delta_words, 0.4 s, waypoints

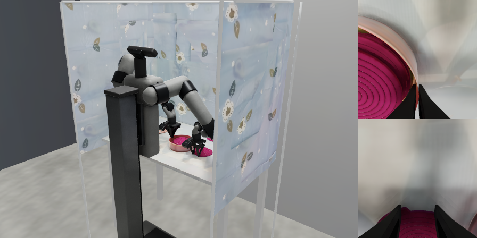R 103 838 1692, 0 100 -1, -74 1 67, 38. L -43 795 1853, 1 100 0, -76 1 65, 3. Camera 852, 0 34 94, 100 0 0

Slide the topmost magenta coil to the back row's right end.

R right 8 up 1 away 9 cw 2 open 2 L right 1 near 3 tipaway 0 close 3
